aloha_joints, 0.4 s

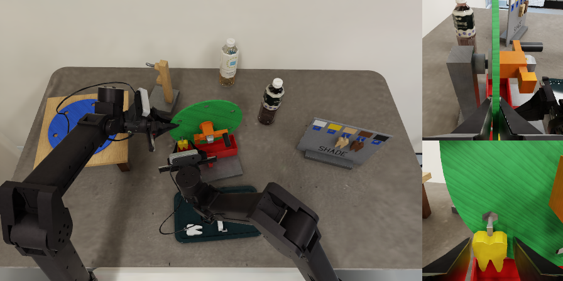R joints 54 126 68 48 41 7, 420 77 113, 96 21 -18, 22 -98 0, 39. L joints -7 107 83 -23 60 45, 432 97 208, 21 -90 -38, -97 -23 0, 5. Camera 1 3 873, 50 -1 -87, 0 -100 1
[-0.118, 1.867, 1.448, -0.400, 1.049, 0.780, 0.06, 0.947, 2.207, 1.190, 0.835, 0.711, 0.119, 0.42]

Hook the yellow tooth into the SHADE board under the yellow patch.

[-0.118, 1.867, 1.448, -0.400, 1.049, 0.781, 0.00, 0.944, 2.209, 1.191, 0.837, 0.698, 0.114, 0.22]
